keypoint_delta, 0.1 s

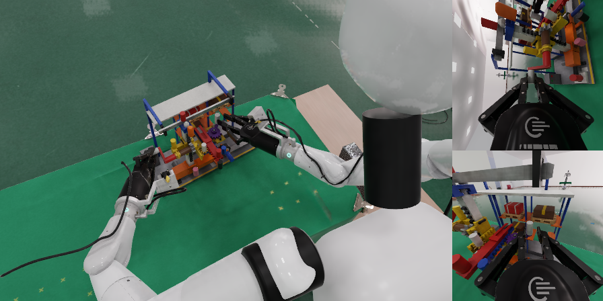R -13 1010 831, -77 18 61, 62 1 78, 29. L -227 977 676, 9 33 94, 21 92 -34, 16. Camera 1196, 0 82 57, 100 0 0

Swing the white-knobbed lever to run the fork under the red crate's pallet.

R487500507502498503496497496 L499499498498486505504514495
